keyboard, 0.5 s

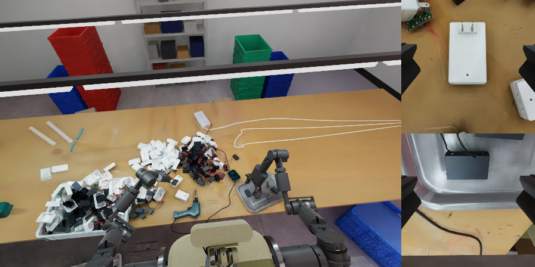R 294 1174 596, -21 98 -8, 37 0 -93, 75. L -225 1149 674, 34 85 41, 76 0 -65, 76. Camera 1245, -2 73 69, 100 3 0

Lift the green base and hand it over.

R> a7 r2 w11 i3 q7 z2
